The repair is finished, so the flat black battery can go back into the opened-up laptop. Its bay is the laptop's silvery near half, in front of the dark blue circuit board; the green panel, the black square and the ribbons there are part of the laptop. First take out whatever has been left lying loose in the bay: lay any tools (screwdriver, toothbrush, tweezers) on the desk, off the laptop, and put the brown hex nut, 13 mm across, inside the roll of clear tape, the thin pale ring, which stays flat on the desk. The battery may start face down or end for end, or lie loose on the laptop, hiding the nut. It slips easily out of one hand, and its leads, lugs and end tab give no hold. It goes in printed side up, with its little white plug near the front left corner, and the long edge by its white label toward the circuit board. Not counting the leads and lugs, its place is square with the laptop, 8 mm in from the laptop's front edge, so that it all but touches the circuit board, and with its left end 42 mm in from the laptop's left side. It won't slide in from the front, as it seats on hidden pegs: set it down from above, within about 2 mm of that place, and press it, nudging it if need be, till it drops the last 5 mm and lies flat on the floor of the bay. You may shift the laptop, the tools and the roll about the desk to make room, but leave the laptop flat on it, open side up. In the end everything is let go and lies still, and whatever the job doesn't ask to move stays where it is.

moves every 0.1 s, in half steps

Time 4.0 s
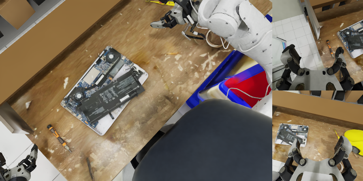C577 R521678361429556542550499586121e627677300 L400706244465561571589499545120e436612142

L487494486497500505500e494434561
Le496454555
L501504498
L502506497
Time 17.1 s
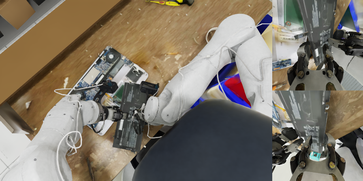C577 R508737276475596508595527483039e580661326 L491736278556583503581446476039e455617231

R500490478501538506500 L543498494498542492500
R499490480499538504500 L545498492497540493500
R499490480501538503500e461506493 L546500490499540494500e504536508
R498490482502538504500e454498492 L544500489499542494500e499542504
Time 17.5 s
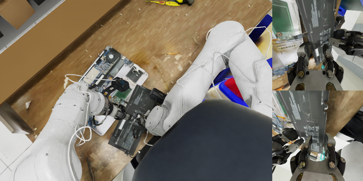C577 R511737270478596516585527454039e574666323 L495736277554583484569446452039e459622235

R496500488502532504500 L545508492498536492500
R495514489502530504500 L542520492498534492500
R492532497502520504500e471504489 L536538491497522493500e507566505
R490540500502510504500e472490498 L531546490497510493500e495570494
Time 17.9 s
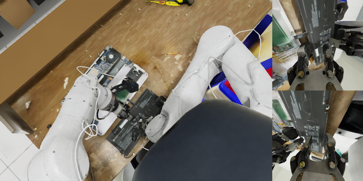C577 R513742267481596519575527440039e568668321 L498741277550583474559446440039e461631236

R490530510503504502500 L527536492498502492500
R488522511 L523528492497502493500
R486518513 L521524490497502493500
R489512509e478476504 L522518489497502493500e491536489
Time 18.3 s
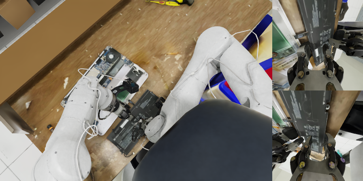C577 R513747267482596519575526439039e566667321 L499746277550582474558445440039e461638236

R492506504e469470506 L517506493499502494500e486530485
R494500505505500503500 L513498502499500494500
R496500502 L510496502
R500500500 L505498503
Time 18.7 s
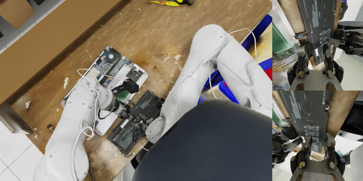C577 R513748267481596521574528439037e562664321 L499746277551581473557444440039e459642234

R505500496e479476502 L502498504e494522491
R508498491e472470502 L501500506e491526489
R506496495 L500500510
R502498497499498502514 L499502504
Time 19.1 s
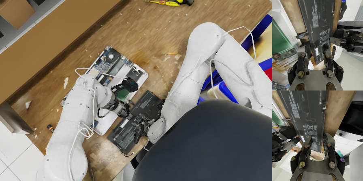C577 R514748266480596521574529439038e559661321 L498746279552581472556443440037e459645233

L502502501
R500500500500500500495e493494500 L504502498
R501500498500500500488e493494500
R498498499500500500491
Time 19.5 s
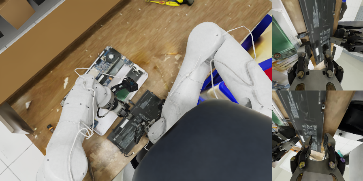C577 R515748266480596521574529439038e559660321 L498746279552581473556443440037e459645233

hold
hold
hold
hold
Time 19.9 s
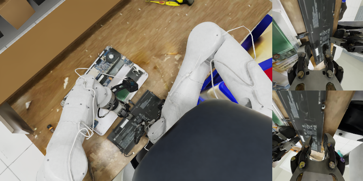C577 R515748266480596521574529439037e559660321 L498746279552581472556443440037e459645233

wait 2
R500484500501500503500 L500484500503500499500
R500468500500500507500 L500468500506500499500
R505440506501498516500 L490436498516500501500
R507456507502500511500e501460516 L488452496513500502500
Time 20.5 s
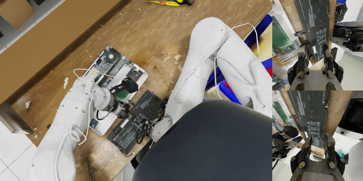C577 R515741266474594521572534439037e560657323 L498739278552582478556447437037e453638230

R508482503e493472507 L492474497e480480486
hold
hold
hold
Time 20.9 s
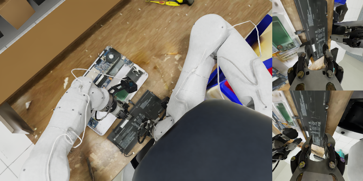C577 R515739267473594522571534439037e560653324 L497737278552583479556448436037e450636228

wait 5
R499496504500492500500 L488494496497492501500
R499492512501486498500 L474490492496486499500
R502484526502478494500 L453480484493476500500
R502478533503470492500e518434520 L438474477490468500500
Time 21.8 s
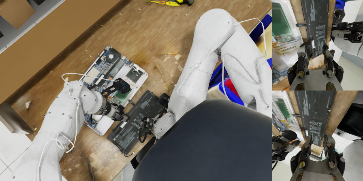C577 R516737269474595518580532449037e562649326 L492735275556581482564445446037e446634224

R498482528502480497500e508442513 L451480483494478501500
R489484529503478495500 L461482483494478501540
R487486530503468492500 L463480479490468500540
R469488537505466493500 L465484476487462501531
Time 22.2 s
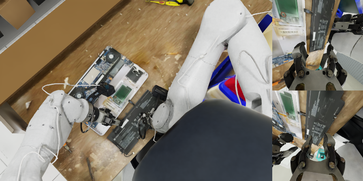C577 R514734273475596513591528468037e564638328 L483732272558580489573442464072e440629217

R463494535503466492500 L482490477487462501512
R458496536503464492500 L499494477488464499500
R458494536504464491500 L503496478488464499500
R458494536506466492500 L506498477488464499500
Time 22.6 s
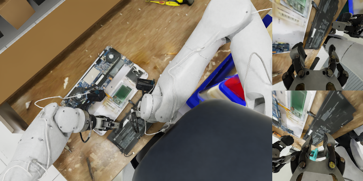C577 R507734279479598508598521494037e563632328 L482731267560580498579440491079e435626209

R456494535505466493500e491488496 L506498477490462500500
R457496534503464492500e492494497 L506498477490462500500
R458496532502466494500 L506498477488464499500
R458496532503466492500 L505498479488464499500
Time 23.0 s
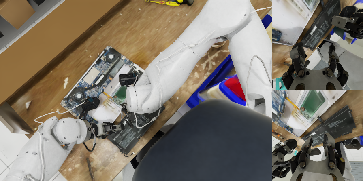C577 R500733284483598505597516518037e561630327 L483731264560580507579440514079e432624203

R457494534503464492500 L505498479488464499500
R456494532505464493500e460468480 L506498477488464499500
R457496534503466492500e455460474 L506498477488462499500
R461494539506464492500 L506496477488462499500
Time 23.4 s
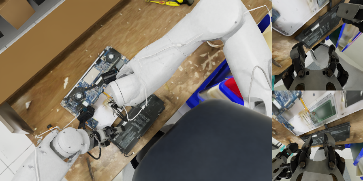C577 R491732290489599501588510547037e552624323 L484731259556581517569443544079e429623194

R460496540506464492500 L506496477488464499500
R462496534504464491500e446462458 L508498479490464500500
R460496536506466492500e440456449 L508498479490464500500
R474494531508480496500 L506498485493480500500
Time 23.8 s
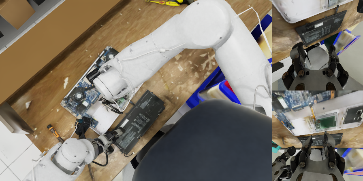C577 R484732295495600500574504567037e543618316 L485731255551583525556447563079e428623187

R481506524505486496500 L504508488494484498500
R483518517501482496500 L501518491496482499500
R480520518502484497500e466500472 L504520488496482499500
R489514512502492497500e475496476 L504512491496490499500
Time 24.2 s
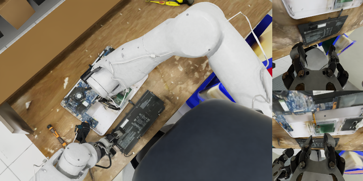C577 R481734297497600501567501574037e538618311 L485734253548583528548448571079e427625185

R494510508 L503512495
R495510507 L500514500
R499514502 L499516502
R500516500 L497516501
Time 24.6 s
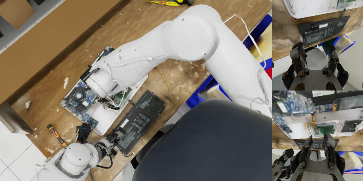C577 R480736298498600501566501575037e536619310 L486736253548583527548449572079e427627186

R499514502 L498516499
R499514502 L498516499
R498510503 L498512499
R499506502 L497506501
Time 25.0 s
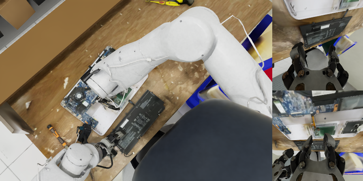C577 R480738298498600501566501575037e536620310 L486738253548583527548449572079e427628186

R499502502
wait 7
R499512502502504501500
R501524503502508501500
R503530499498508499500
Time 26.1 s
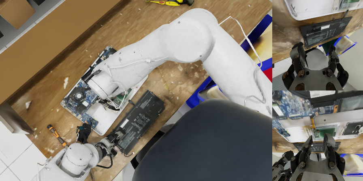C577 R480741299497600503568500573037e536622310 L485738253548583527548449572079e427628187

R502526501498506499500
R502522501
R503518499500504500500
R501514498
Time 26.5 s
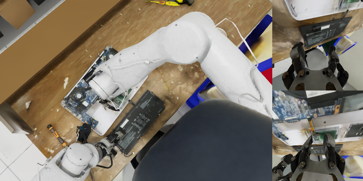C577 R480745299497600502570500571037e535626310 L485738253548583527548449572079e427628187

R500514500
R500514500e490504490
R500514500e490502490
R501510503
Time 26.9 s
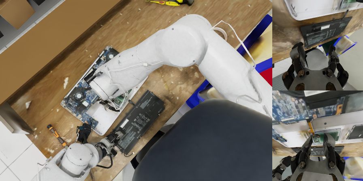C577 R480748299497600502571500571037e534627309 L485738253548583527548449572079e427628187

R499504502500500500463
R501502498500500500463
R502500501501500498476
R502500501501500498491
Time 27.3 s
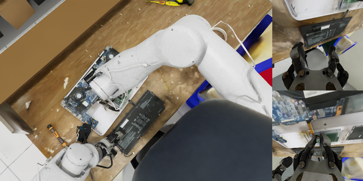C577 R480749299497600502571500571010e533627309 L485738253548583527548449572079e427628187

R501500498500500500491
R500500500500500500491
hold
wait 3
R500480500
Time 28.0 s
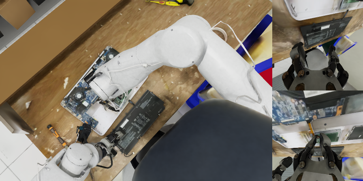C577 R480748299498600503571500571010e534626309 L485738253548583527548449572079e427628187

R500460500
R510426507
R520402514
R535418527
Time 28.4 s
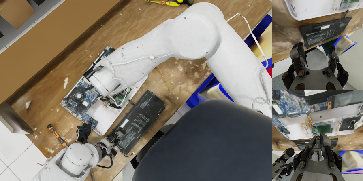C577 R483734300498600502571500571010e538616311 L485738253548583527548449572079e427628187

R548448533
R560466537
R536478522
R537490523
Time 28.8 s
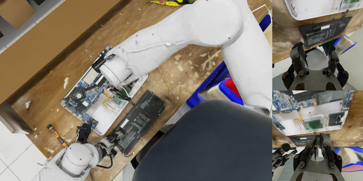C577 R492728306498600503571500571010e546609314 L485738253548583527548449572079e427628187

R553496529
R566498541
R541498526
R542498524e542498520
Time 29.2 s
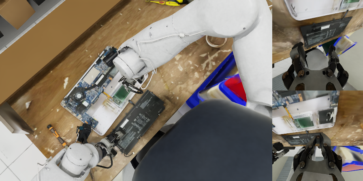C577 R502728312498600503571500571010e554606318 L485738253548583527548449572079e427628187

R552498531e554496523
R566498538
R542498524
R542498524
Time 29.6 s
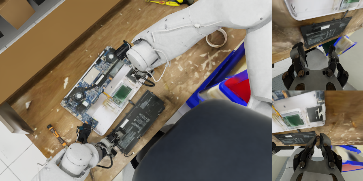C577 R512728318498600503571500571010e564605322 L485738253548583527548449572079e427628187

R553498529
R566498538
R542498524e545500512
R542498524e548504511
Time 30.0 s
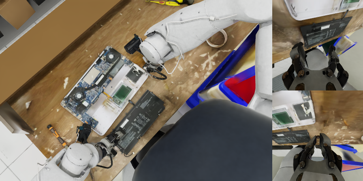C577 R522728325498600503570499571010e573604323 L485738253548583527548449572079e427628187

R551498528
R565500536
R540498523
R540498523
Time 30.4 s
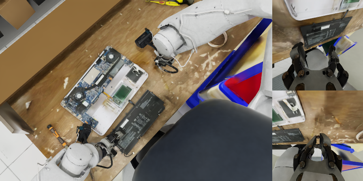C577 R532728330498600503570500571010e581603324 L485738253548583527548449572079e427628187

R552498531
R566500538e565504501
R542498524e548506501
R540498520
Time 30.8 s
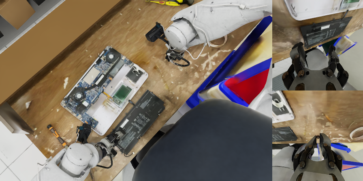C577 R541728336498600503571499571010e590603324 L485738253548583527548449572079e427628187

R550498530
R564500537
R541498526
R539498527
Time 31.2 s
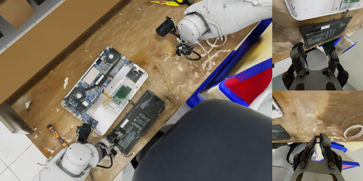C577 R552728342498600502570500571010e597603323 L485738253548583527548449572079e427628187

R550498533
R565498540e553508490
R539498527e541508494
R538498526
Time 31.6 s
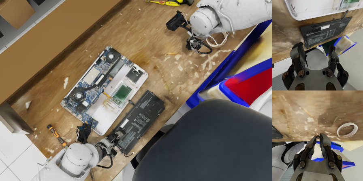C577 R561728348498600502571499571010e604603322 L485738253548583527548449572079e427628187

R550498533
R564500542
R539498527
R539498527
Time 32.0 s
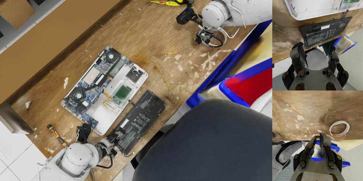C577 R571728354498600503571500571010e608603320 L485738253548583527548449572079e427628187

R550498533
R565500540
R541500526
R541502526
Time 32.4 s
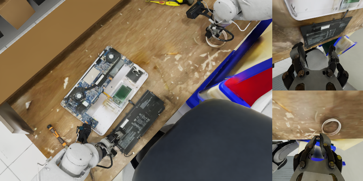C577 R581728360498600503571500571010e611604319 L485738253548583527548449572079e427628187

R550504533
R563506539e524518497
R541502526e518514498
R525518517
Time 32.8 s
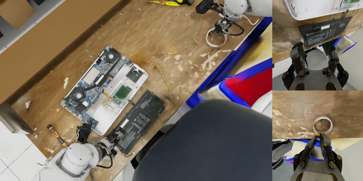C577 R591730366498600503571500571010e615607319 L485738253548583527548449572079e427628187

R517530514
R519536508
R513530506
R510524507
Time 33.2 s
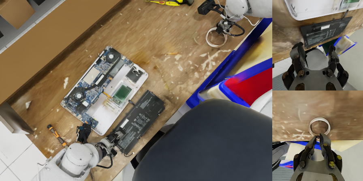C577 R594735368498600503571500571010e616611321 L485738253548583527548449572079e427628187

R505514503
R502512501
R497514501
R498516499
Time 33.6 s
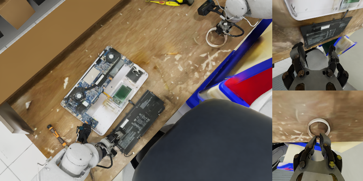C577 R595738369498600502571500571010e616614321 L485738253548583527548449572079e427628187

R498514499
R500514500
R500514500
R500510500
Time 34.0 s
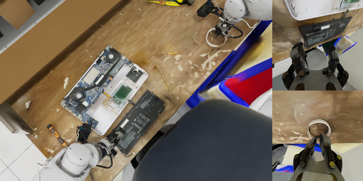C577 R595740368498600502571500571010e616616322 L485738253548583527548449572079e427628187

R499504502
hold
hold
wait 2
R501508498
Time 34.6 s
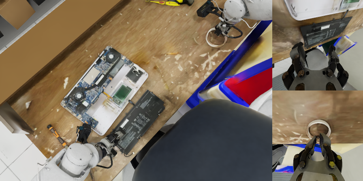C577 R595741369498600502571500571010e615616322 L485738253548583527548449572079e427628187

R501516498
R502524497
R501524498498502499491
R504522498
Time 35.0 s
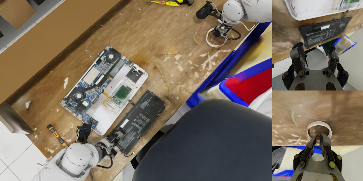C577 R595745368498600502571500571010e615619323 L485738253548583527548449572079e427628187

R503518499
R501512498
R501510498
R501512498
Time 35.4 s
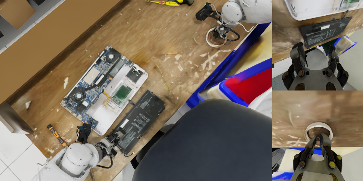C577 R595748368498600502571500570010e614621324 L485738253548583527548449572079e427628187

R501514498
R501512498
R502506501500502500515
R502502501500502500515
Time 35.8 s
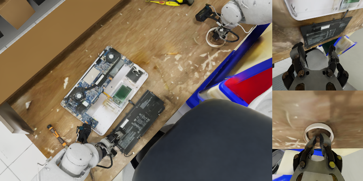C577 R596749368498600502571500570011e614622324 L485738253548583527548449572079e427628187

R500500500500500500512
hold
hold
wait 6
R500480500
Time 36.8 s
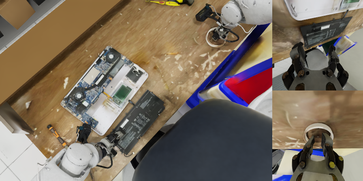C577 R596749368498600502571500570023e614621324 L485738253548583527548449572079e427628187

R500458500
R487424494501500503500
R478400487499500504500
R461418475497500508540
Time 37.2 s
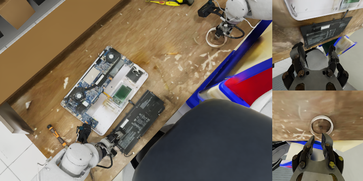C577 R593735365497600500571502570029e617612320 L485738253548583527548449572079e427628187

R453446465495498507540
R453464453493498507540
R469476471497498505527
R466490469497498505515
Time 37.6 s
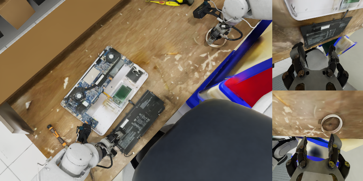C577 R586728358493600496570508571076e617605317 L485738253548583527548449572079e427628187

R455496456494500505505
R444496447492498509500
R462496467495498507500
R462498467494498505500
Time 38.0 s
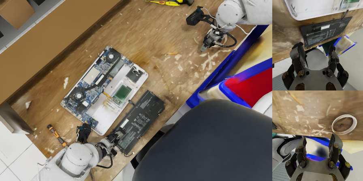C577 R578728350489599492569513571079e617605317 L485738253548583527548449572079e427628187

R452498457493500507500
R446500445492498509500
R463502462494498505500
R462500464494498505500
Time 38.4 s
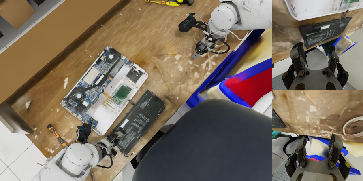C577 R569728342485598488568520571079e617605317 L485738253548583527548449572079e427628187

R454500454494498505500
R445500442492498509500
R463500462494500505500
R465500463494500505500
